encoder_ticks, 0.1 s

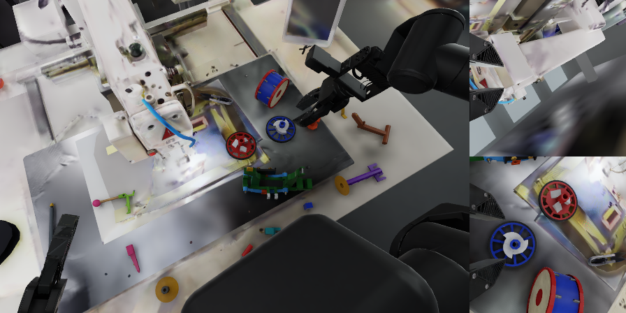R joints 58 -88 -57 -121 -67 56 26, 410 -347 120, 30 35 -89, 70 -72 -5, 51. L joints 44 34 36 -130 106 34 -24, 362 259 249, 78 -61 13, -38 -29 88, 29. Camera 137 14 757, 35 -19 -92, -47 -88 0
2706,1046,1397,673,1286,2687,2349,51,2544,2429,2453,568,3255,2438,1774,29

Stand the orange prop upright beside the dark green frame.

2712,1170,1375,674,1446,2657,2477,52,2544,2429,2453,568,3255,2438,1774,30
